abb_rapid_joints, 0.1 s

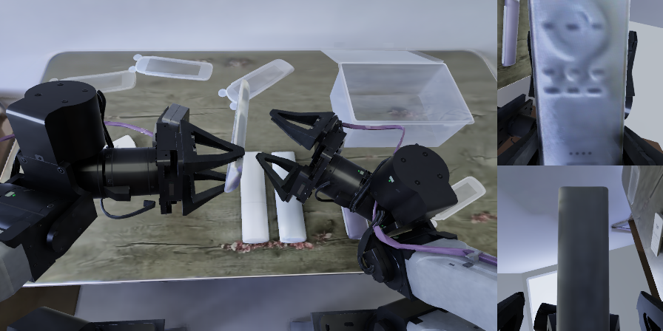R joints 14 68 8 61 -39 107, 264 -53 206, 60 80 1, -22 17 -96, 80. L joints -18 60 28 7 63 -79, 207 7 227, 13 -97 -19, 23 -16 96, 52. Camera 34 0 557, 47 -5 -88, -4 -100 3
T_ROB_R: MoveAbsJ [14.1,68.3,7.5,61.2,-39.0,106.7], vmax, fine, tool0;
T_ROB_R: g_MoveTo 79.7;
T_ROB_L: MoveAbsJ [-17.7,59.8,27.9,7.0,62.6,-79.4], vmax, fine, tool0;
T_ROB_L: g_MoveTo 52.0;

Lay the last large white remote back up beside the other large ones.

T_ROB_R: MoveAbsJ [15.3,70.2,8.7,61.9,-37.7,106.6], vmax, fine, tool0;
T_ROB_R: g_MoveTo 80.0;
T_ROB_L: g_MoveTo 36.8;
